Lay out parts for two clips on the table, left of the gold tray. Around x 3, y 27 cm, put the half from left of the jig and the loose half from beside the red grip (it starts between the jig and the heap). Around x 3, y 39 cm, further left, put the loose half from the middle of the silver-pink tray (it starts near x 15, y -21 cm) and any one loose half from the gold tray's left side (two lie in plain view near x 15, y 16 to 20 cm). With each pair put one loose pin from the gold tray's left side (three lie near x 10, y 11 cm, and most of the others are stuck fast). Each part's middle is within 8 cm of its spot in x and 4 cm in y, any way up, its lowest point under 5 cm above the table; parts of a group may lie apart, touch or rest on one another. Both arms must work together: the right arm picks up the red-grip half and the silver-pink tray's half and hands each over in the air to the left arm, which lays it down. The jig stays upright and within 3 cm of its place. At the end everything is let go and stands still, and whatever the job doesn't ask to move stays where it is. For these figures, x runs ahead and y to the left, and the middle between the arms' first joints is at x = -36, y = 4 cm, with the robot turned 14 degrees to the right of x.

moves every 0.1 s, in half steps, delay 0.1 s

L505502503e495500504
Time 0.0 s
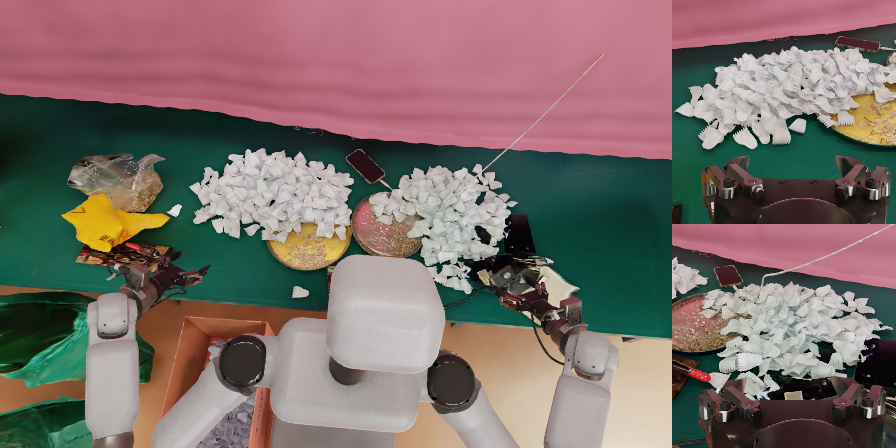C563 R624764346476558578595499530088e607735205 L404768363537560571589499455088e395729222

L515506513498506499500e483502518
L533512525497516498500e465502537
L546518536496522499500e449502557
L560524544494526501500e442502574
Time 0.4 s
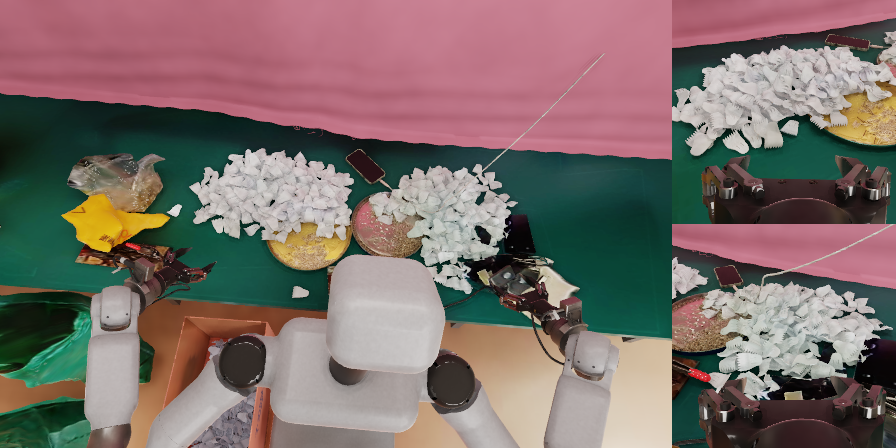C563 R624764346476558578595499530088e607735205 L409770367543561566585498447088e389729229

L573530550492530502500e434498593
L581534551491534503500e431490611
L585536549488538506500e434482627
L586538544487542513500e440474641
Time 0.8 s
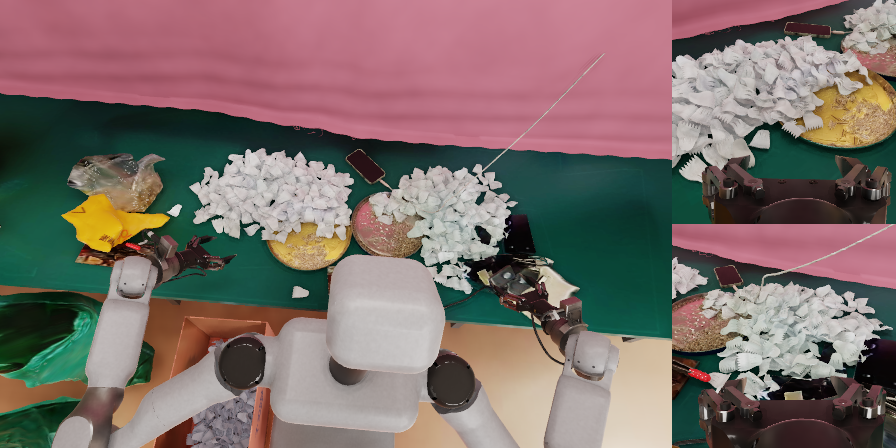C563 R624764346476558578595499530088e607735205 L425777377555567550570496428088e377726250

L584540541486542517500e450462650
L577542536486540520500e465452653
L565544530486540524500e481442655
L552540526487538530500e495432652
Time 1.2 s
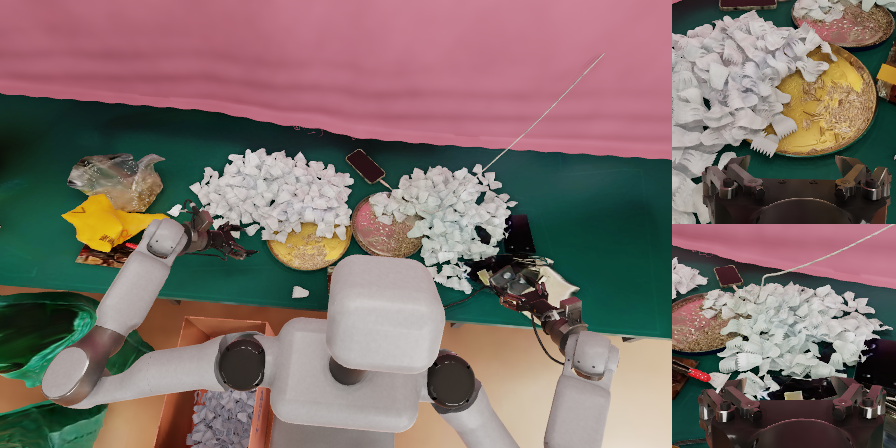C563 R624764346476558578595499530088e607735205 L441786384556579526546496411088e369717280

L538536526489536534500e511426646
L526534523488532535500e526420635
L505524525491528538500e538416618
L494516527495524535500e545420601
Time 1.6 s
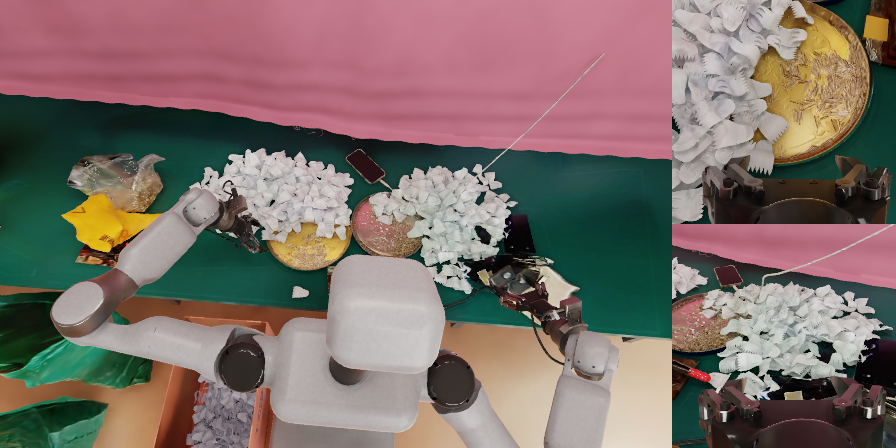C563 R624764346476558578595499530088e607735205 L447792389539592507524498403088e373702306

L486510527496520534500e547428583
L482504526497516532500e547436569
L484500523499512526500e541448553
L484498516499510519500e532462534
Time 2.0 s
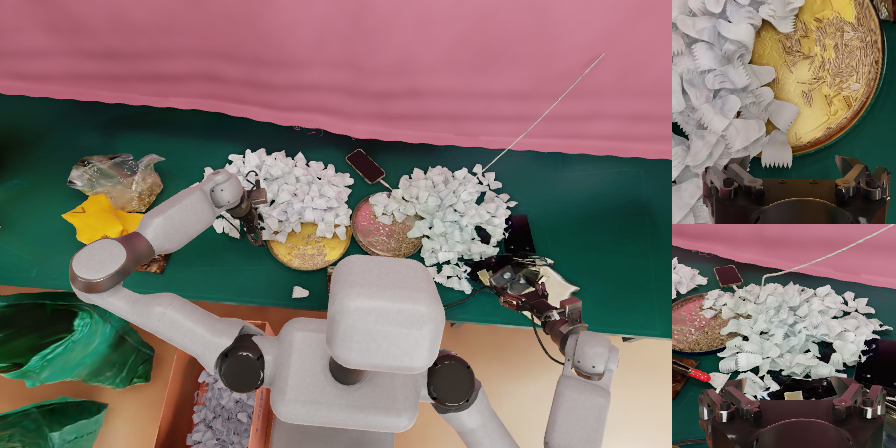C563 R624764346476558578595499530088e607735205 L444793394517599502511500401088e381689322

L488498511499506512500e520476521
L495498507e507490507
hold
hold
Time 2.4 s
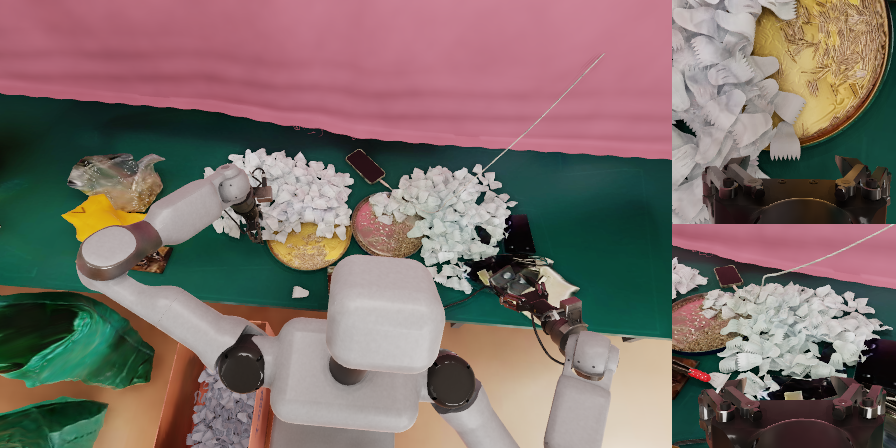C563 R624764346476558578595499530088e607735205 L443793395514599501510500400088e384686325

hold
hold
L495506504500498500460
L493512507500498500460
L495514507500500500464
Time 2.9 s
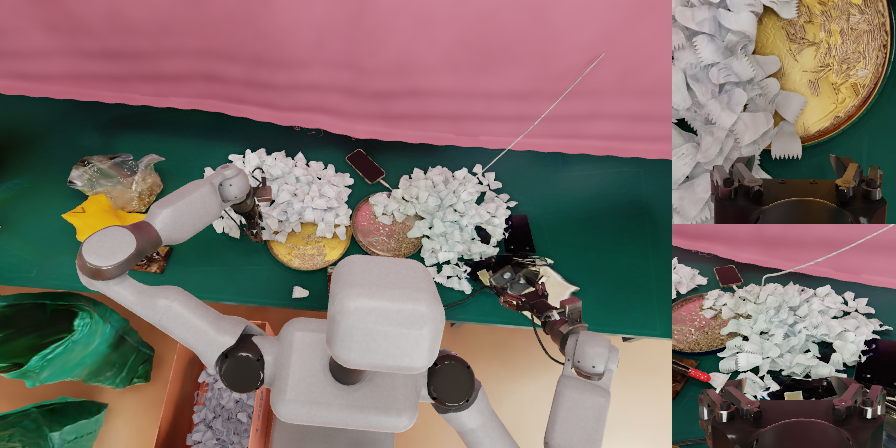C563 R624764346476558578595499530088e607735205 L442794396514599502510500401059e385686325

L501514503500500500483e512484508
L502514501500500500494e513480509
L496512502
L497512501
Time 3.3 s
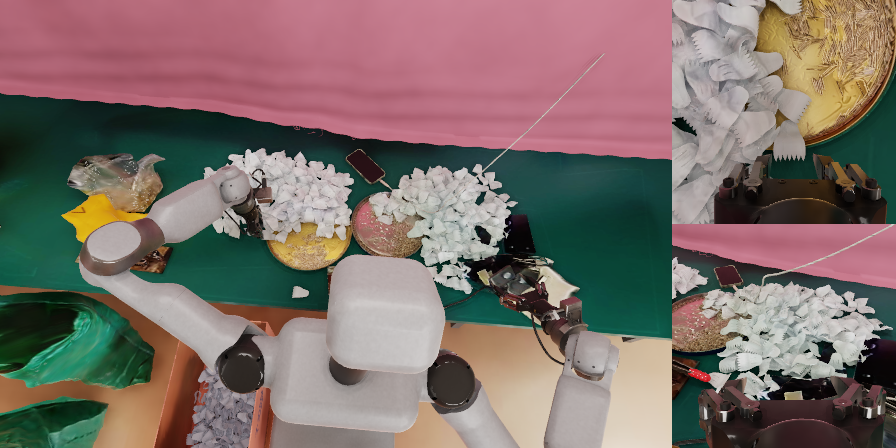C563 R624764346476558578595499530088e607735205 L442797397513599502510500401043e386684327

L500512500
L501512498e513482509
L501510498e518476510
L494506501
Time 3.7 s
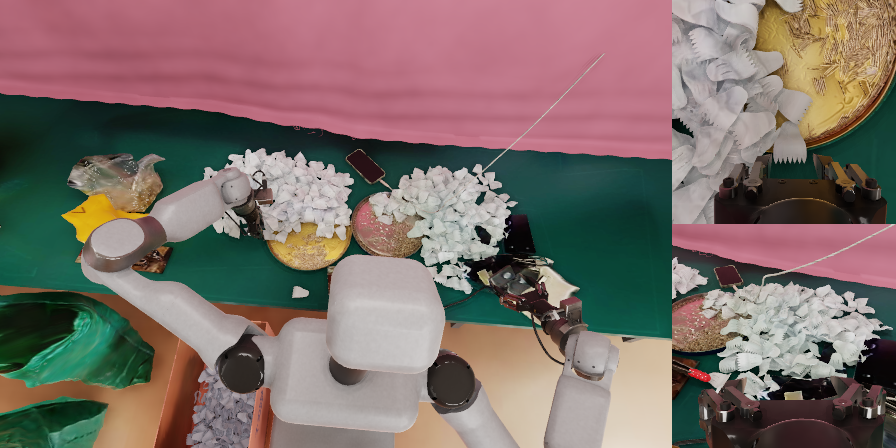C563 R624764346476558578595499530088e607735205 L443799396514599501510500401043e388683328

L497508501
L502510501
L503512499e515484510
L503510499e518480510
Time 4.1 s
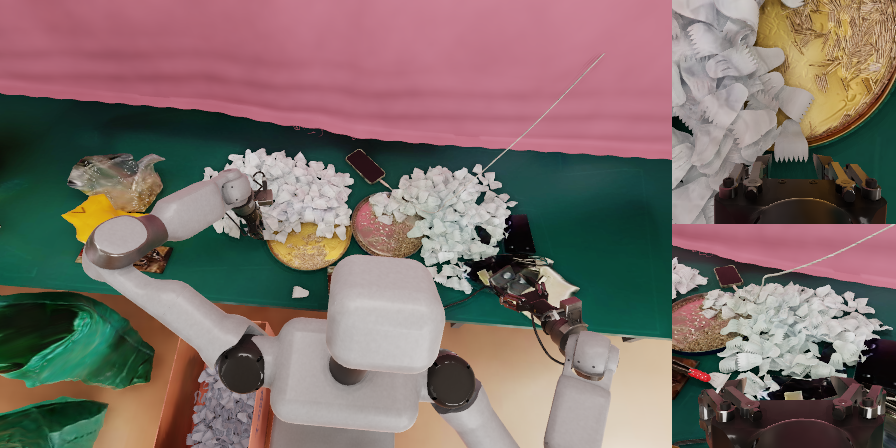C563 R624764346476558578595499530088e607735205 L443801396514599501510500401043e389681329

L497508501
L499510502
L500510500
L501508498e511488505
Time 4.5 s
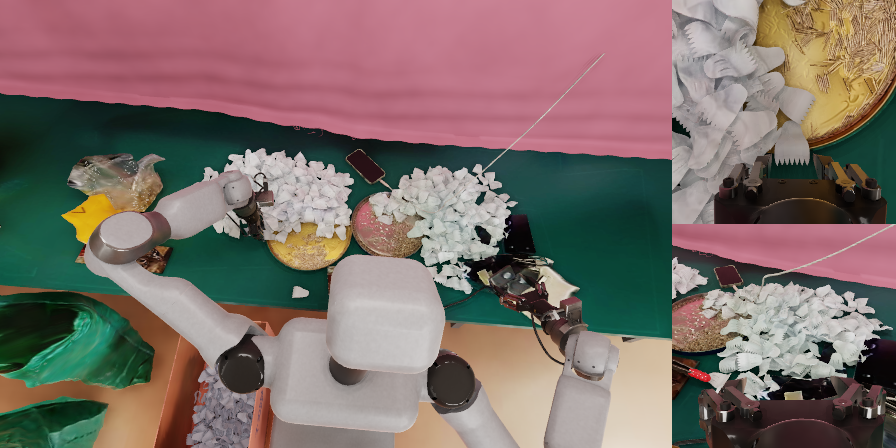C563 R624764346476558578595499530088e607735205 L443802397513599502510500401043e391680331

Le511486505
hold
hold
hold
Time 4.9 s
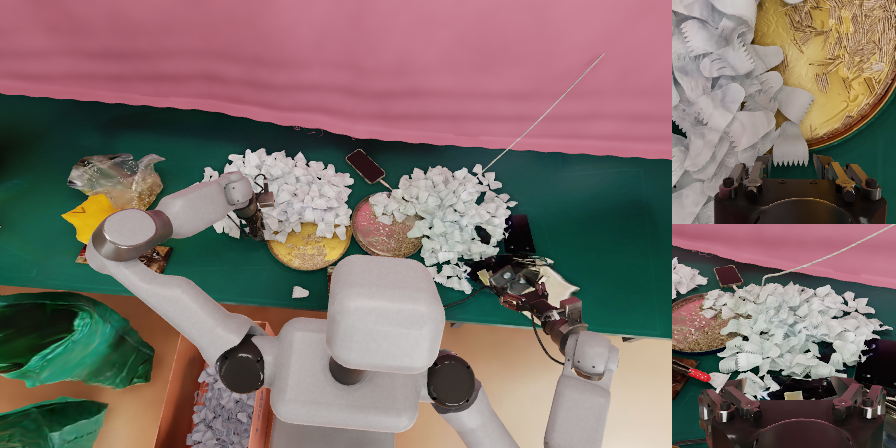C563 R624764346476558578595499530088e607735205 L443803396514599501510500401042e392678331

hold
L500498500500500500494
L500498500500500500494
L500500500500500500488
L500500500500500500488
L500500500500500500488
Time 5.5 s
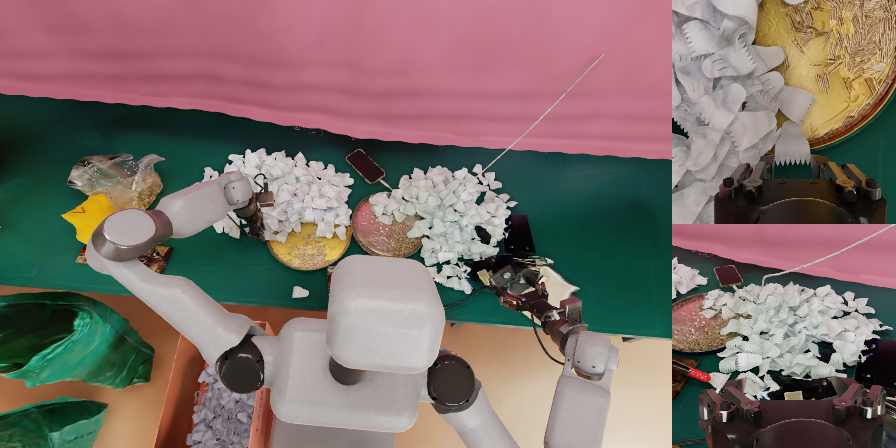C563 R624764346476558578595499530088e607735205 L443803397513599502510500401036e392678331

L500500500500500500494
L500500500500500500494
L491488496500500500494
L481476492500500500504
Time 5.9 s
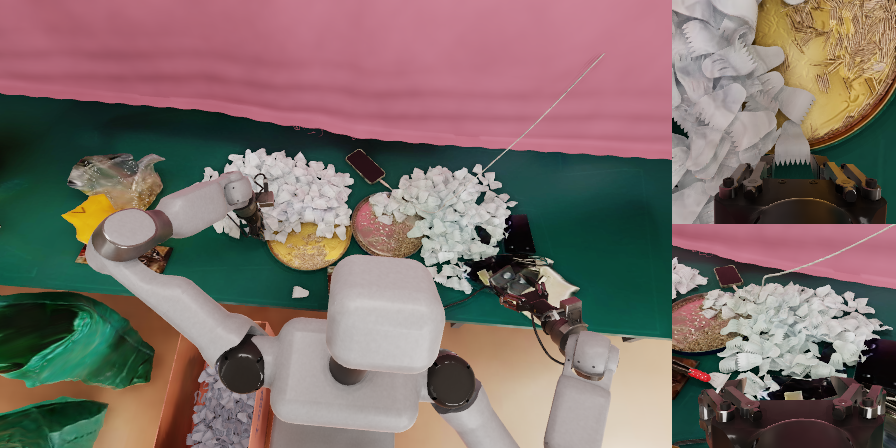C563 R624764346476558578595499530088e607735205 L442801396513599502510500401036e391677328

L474438485
L470408477
L482434490e495466458
L496478499e506478487
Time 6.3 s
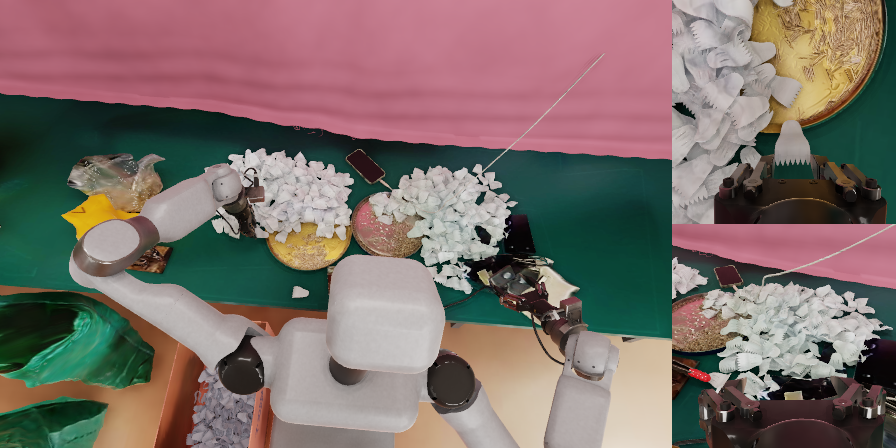C563 R624764346476558578595499530088e607735205 L438788394514599502510501401036e389674322

L499502494
hold
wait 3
L494500498e499500497
L481504496501502498500e495498489
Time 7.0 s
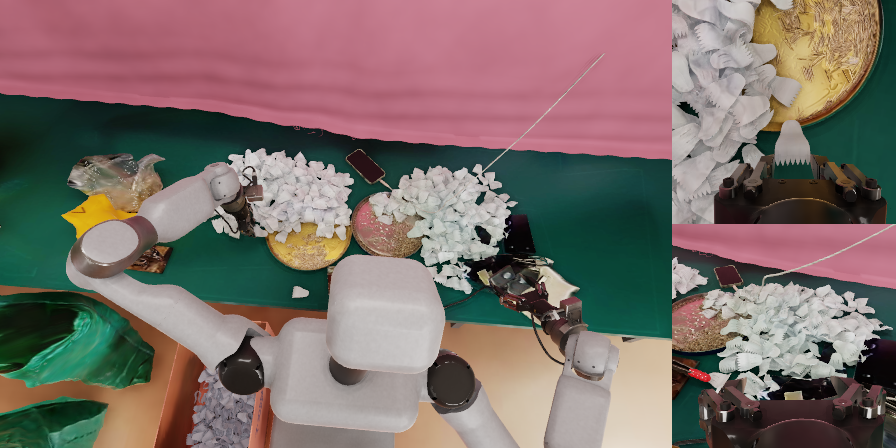C563 R624764346476558578595499530088e607735205 L437789393514599502510500400036e389671320

L461510490501504496500e492494480
L439516483501506496500e489494470
L425518475502508497500e486492461
L418522463502508494500e485492455
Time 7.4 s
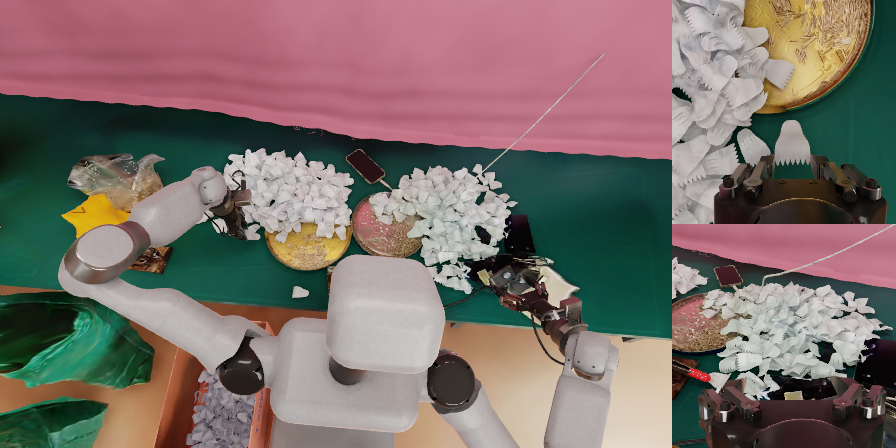C563 R624764346476558578595499530088e607735205 L425792389518598502503501400036e387670314

L419526449500510490500e482494451
L418528436498510489500e482498449
L424528426497510486500e480502448
L437528418499510484500e482504449
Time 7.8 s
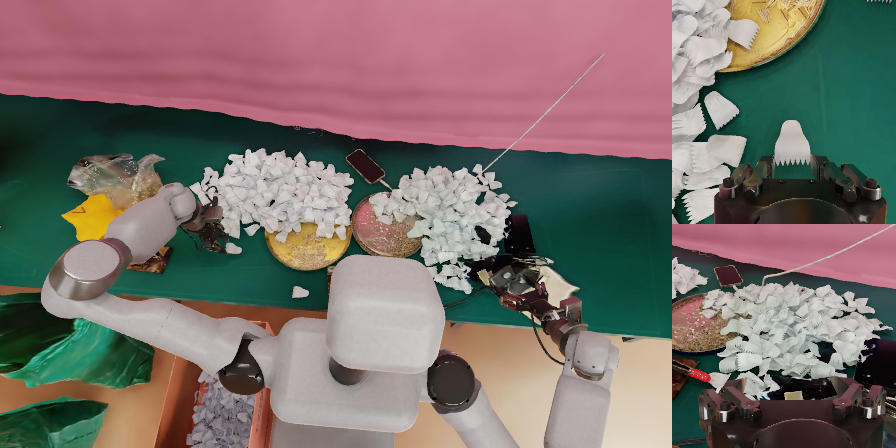C563 R624764346476558578595499530088e607735205 L411797375527596499494501400036e384670304

L448528413497510483500e483506450
L462526414496510481500e485510455
L472522420497508483500e487510462
L482518432497506486500e490508469
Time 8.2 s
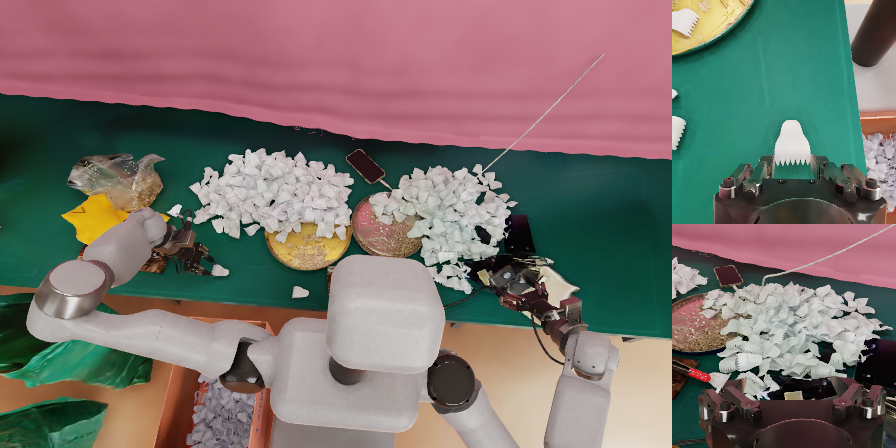C563 R624764346476558578595499530088e607735205 L405802360538592495487500401036e381671297

L490512447498504489500e491508477
L494508467498502492500e495506487
L498504489e498504496
hold
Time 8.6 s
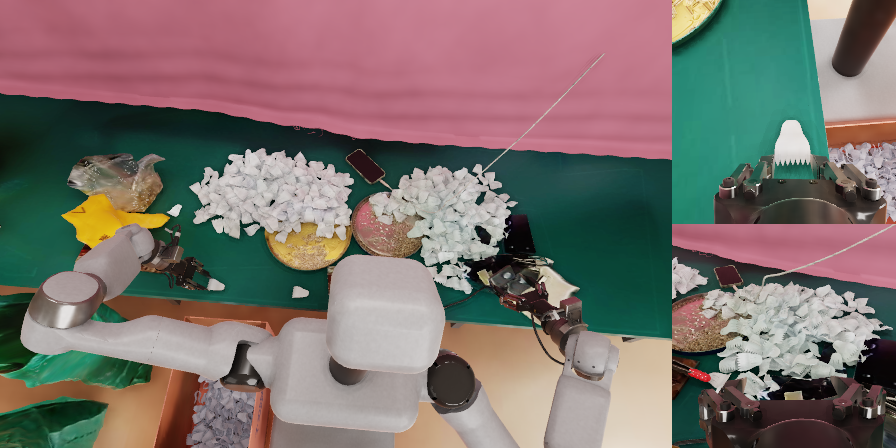C563 R624764346476558578595499530088e607735205 L404803353543590493485500401036e380672293

hold
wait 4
L499504497
L500508500
L499510497
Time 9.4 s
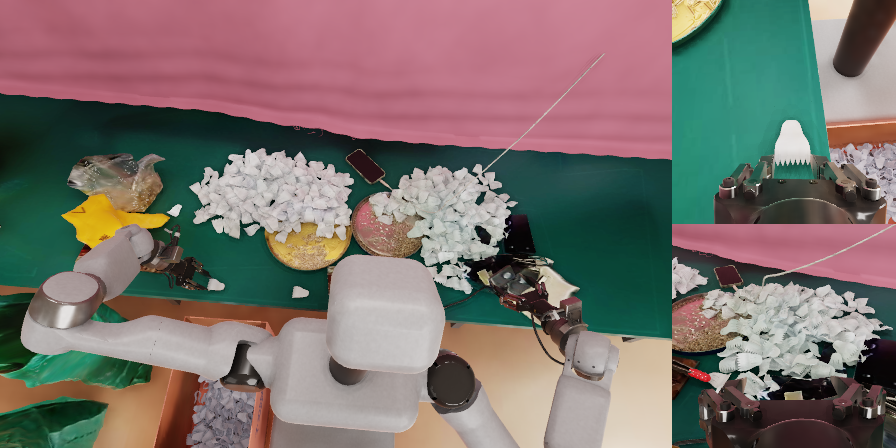C563 R624764346476558578595499530088e607735205 L404804353544590494485500401036e379673293

L498510499
L498510499e488520489
L498510499e487520487
L502504501
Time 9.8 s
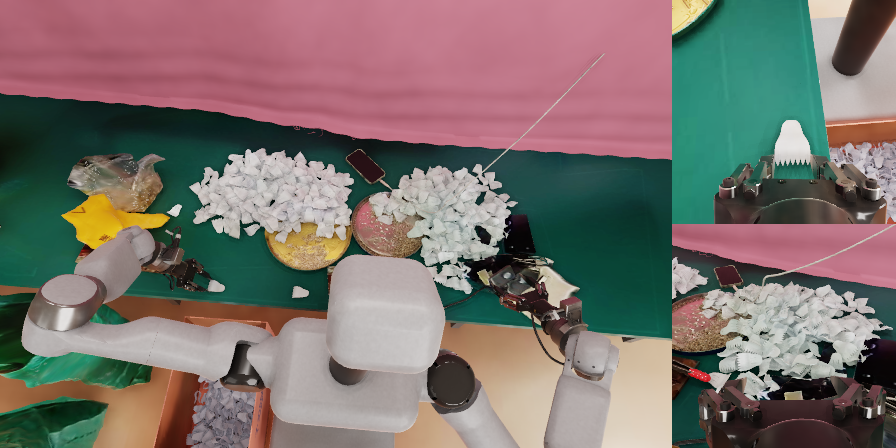C563 R624764346476558578595499530088e607735205 L404806353544590493485500401036e378675293

hold
hold
hold
L498500499500500500514
L498498499500500500510
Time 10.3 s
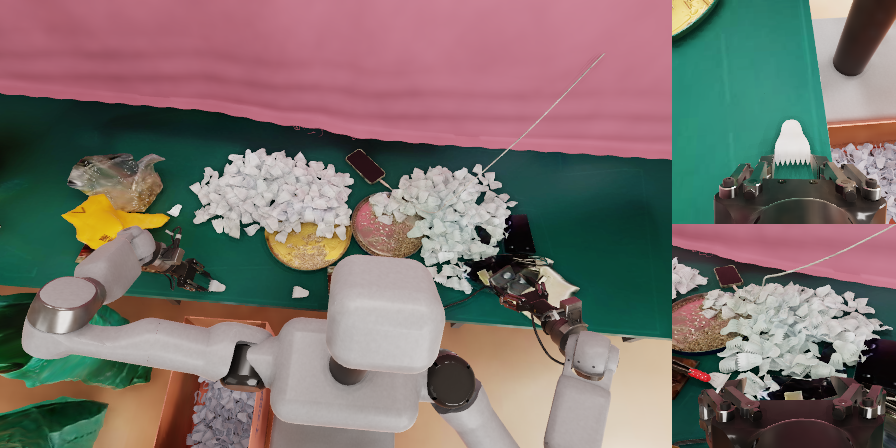C563 R624764346476558578595499530088e607735205 L404806353544590493485500401038e378675292

L500478500500500500507
L500456500
L499422502
L500400500e528450463
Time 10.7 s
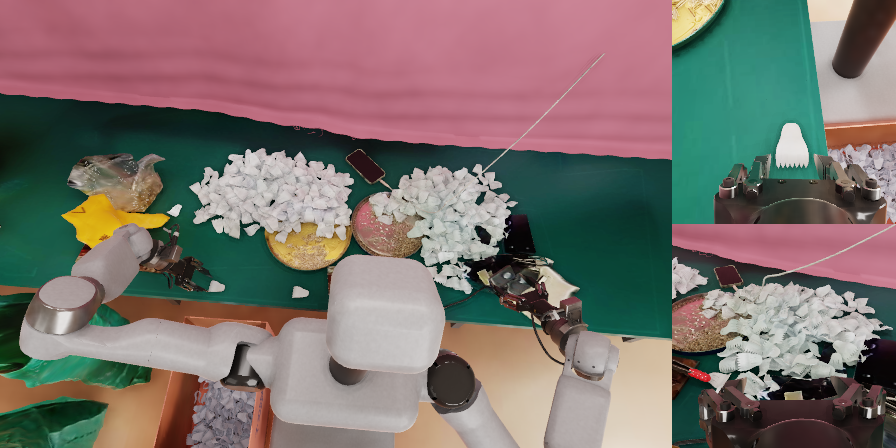C563 R624764346476558578595499530088e607735205 L404795353544590493485499401045e380671290

L498434503e514472469
L499478504
L502500497
hold
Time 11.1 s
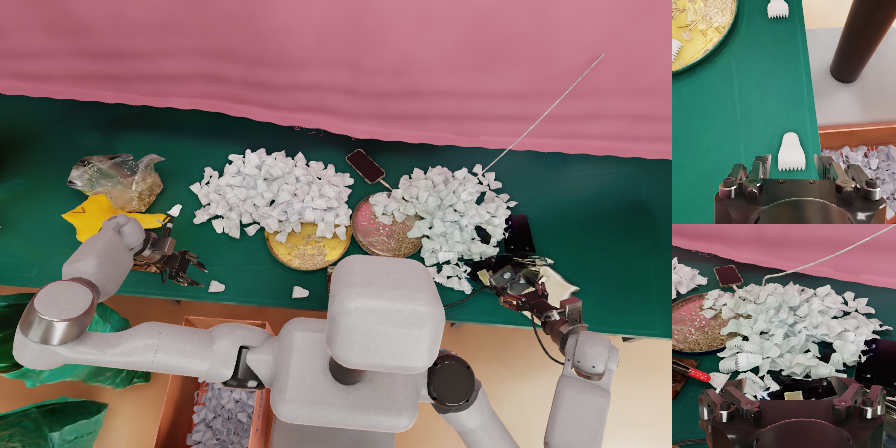C563 R624764346476558578595499530088e607735205 L403790353543590494485500401045e383666287

hold
L499498502501502503500e503496502
L495494511502508508500e509488511
L487488525503514517500e517476524
L486484541506522523500e527466538
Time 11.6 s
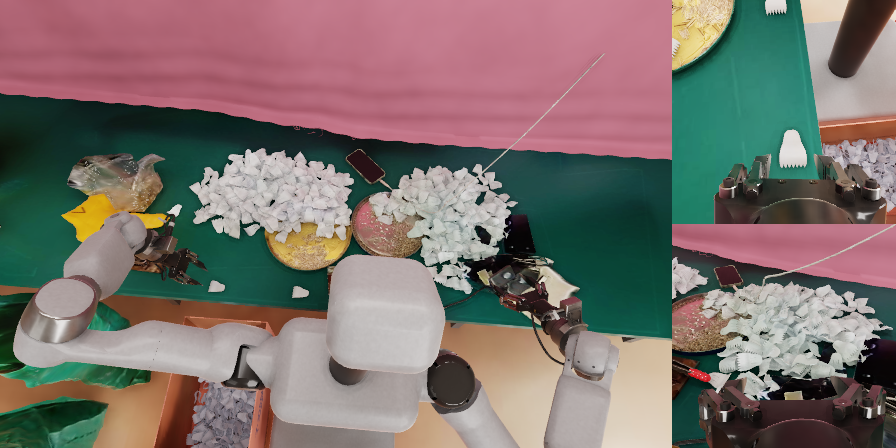C563 R624764346476558578595499530088e607735205 L402789356538592493480500402045e385664290

L491482555508530527500e537460552
L502484567508536530500e545460565
L522486578510544531500e552462579
L548494589508552530500e559468591
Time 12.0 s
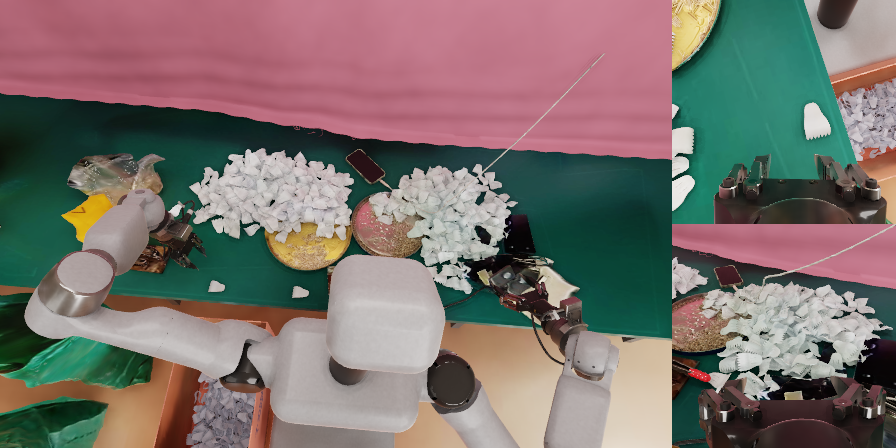C563 R624764346476558578595499530088e607735205 L402785372512599494452500412045e395657305

L578506592508556527500e564480602
L609520589507562522500e566492609
L638534575504564515500e571504609
L661548559503564507500e571516609
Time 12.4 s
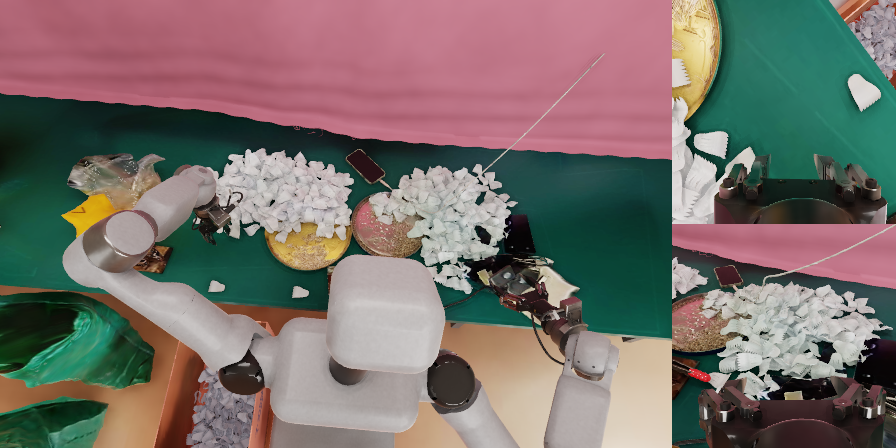C563 R624764346476558578595499530088e607735205 L420788388496600498424495436045e406655322

L673558538502562501500e568526602
L675560518499558497500e563534592
L666558498497552493500e557538580
L646550486496542492500e547538566
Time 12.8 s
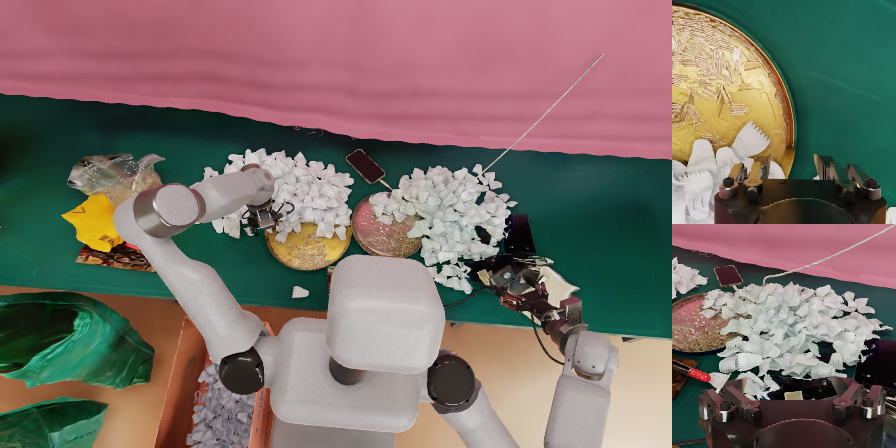C563 R624764346476558578595499530088e607735205 L457800394497600501403498475045e418660340

L610538481497530493500e535532548
L570524487499518494500e521520529
L528512490498508499500e511510512
L508504496
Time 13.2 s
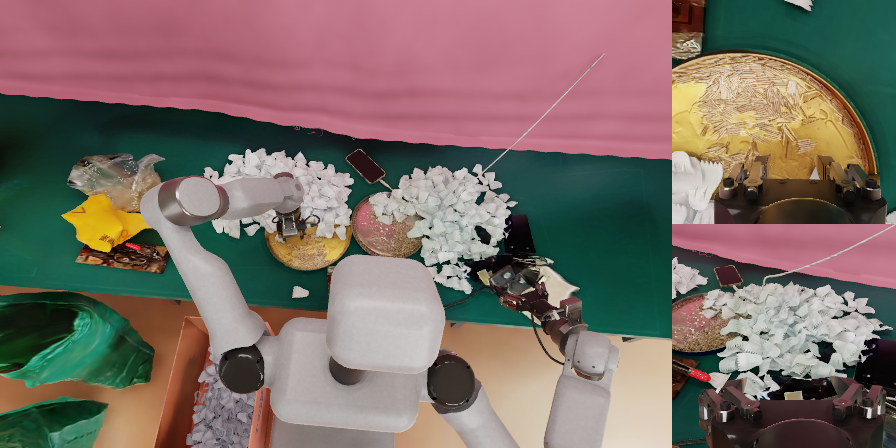C563 R624764346476558578595499530088e607735205 L469804392500600500401500486045e423664346

hold
hold
hold
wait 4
L500504500500500500466
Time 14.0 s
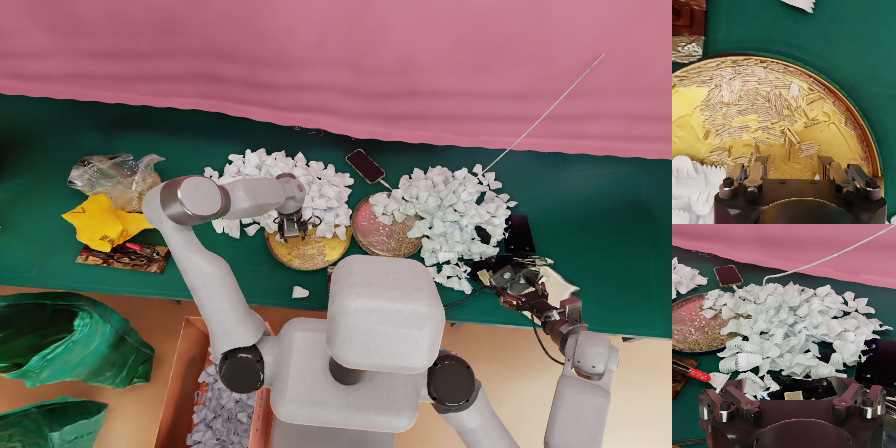C563 R624764346476558578595499530088e607735205 L469804392500600500401500486045e424664347

L502508501500500500466
L502510501500500500476
L501510503500500500493
L501508503
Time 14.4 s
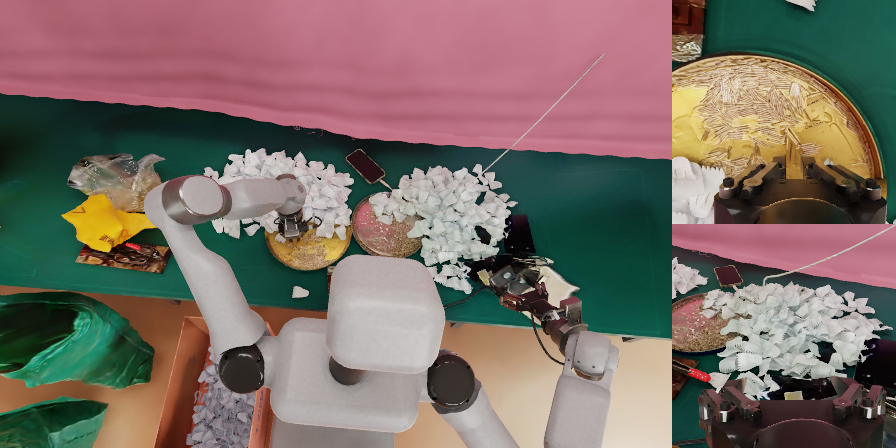C563 R624764346476558578595499530088e607735205 L469806392499600500401499486012e424665348

L501508503
L502510501
L502510501
L502510501
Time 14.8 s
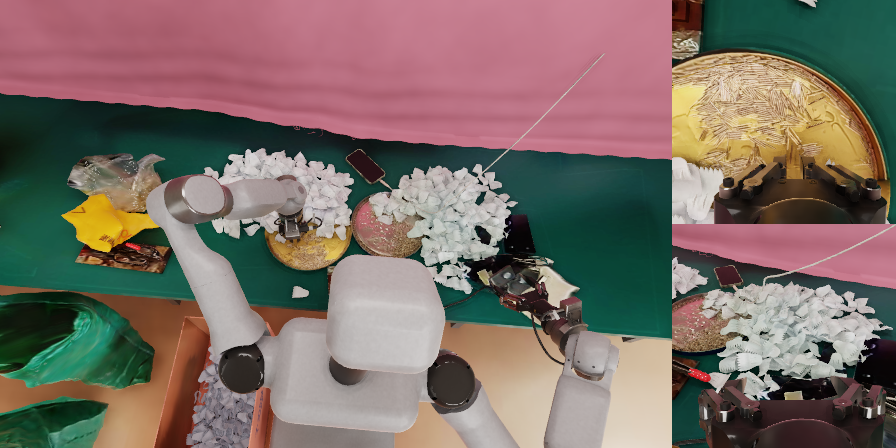C563 R624764346476558578595499530088e607735205 L470807392499600500401499486012e424666349

L502508504
L502508501
L498506499
L499506497
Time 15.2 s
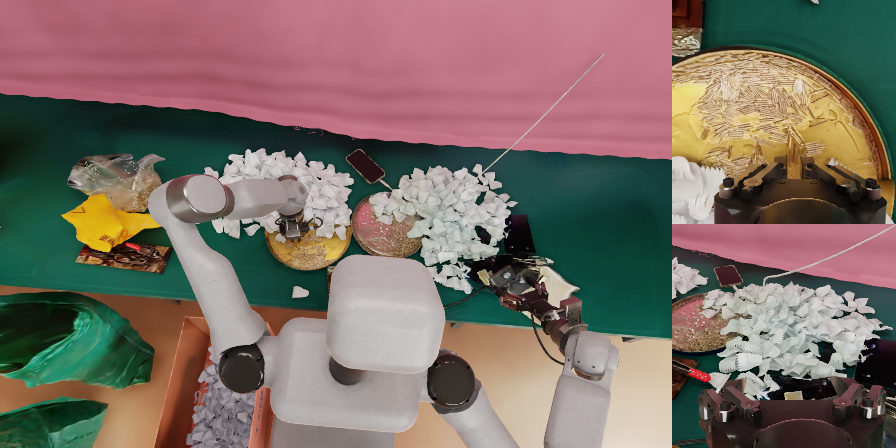C563 R624764346476558578595499530088e607735205 L470808393500600500401500486011e425666349

L499506497
L499506497
L499506497
L499506497
L498506496
L498506496498500499495
L498506499498500499495
L497506498500500500495
L495504497
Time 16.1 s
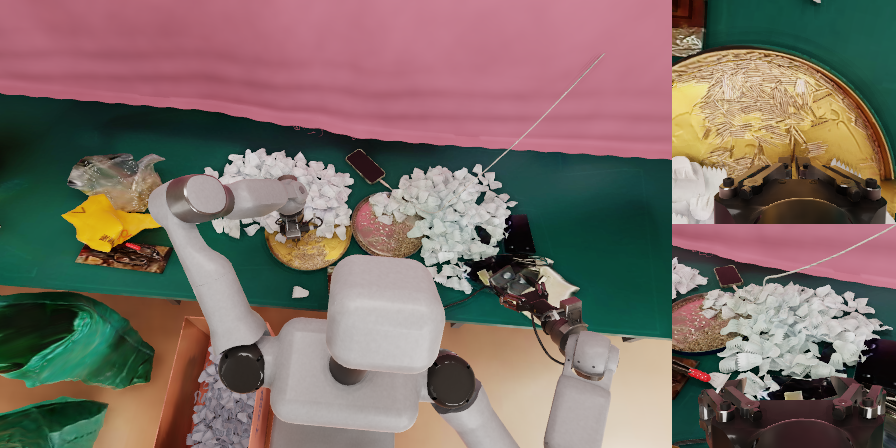C563 R624764346476558578595499530088e607735205 L471808393500600500401500486001e425667349

L495504497
L495504497
L493504495
L493490495
L495476497
